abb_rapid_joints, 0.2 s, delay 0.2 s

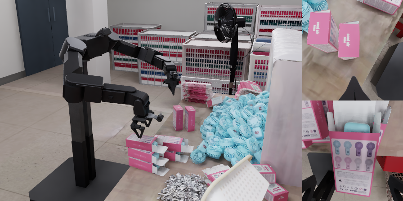R joints -61 55 74 -83 -90 -26 75, 466 -349 193, 0 16 -99, -3 -99 -16, 98. L joints 50 -52 -63 93 65 -22 -50, 460 199 209, 29 -48 -82, -85 -53 1, 0. Camera 978 -1671 866, -32 88 -34, 94 34 0
T_ROB_R: MoveAbsJ [-61.1,54.5,73.5,-83.0,-90.2,-26.4,74.7], vmax, fine, tool0;
T_ROB_R: g_MoveTo 97.9;
T_ROB_L: MoveAbsJ [50.1,-52.0,-63.1,93.1,64.9,-21.6,-50.5], vmax, fine, tool0;
T_ROB_L: g_MoveTo 0.0;

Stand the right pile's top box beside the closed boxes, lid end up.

T_ROB_R: MoveAbsJ [-62.2,54.3,75.9,-82.2,-91.8,-25.9,73.2], vmax, fine, tool0;
T_ROB_R: g_MoveTo 99.8;
